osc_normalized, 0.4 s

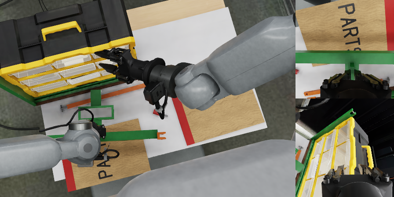R 437 53 345, 56 67 -48, 60 7 80, 39. L 292 136 102, 22 -5 -97, 20 98 0, 10. Camera 120 1 1197, 20 -5 -98, -25 -97 0

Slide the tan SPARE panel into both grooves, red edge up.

[-0.224, -0.149, -0.148, -0.084, 0.162, -0.044, 0.10, 0.000, 0.000, 0.000, 0.000, 0.000, 0.000, 1.00]
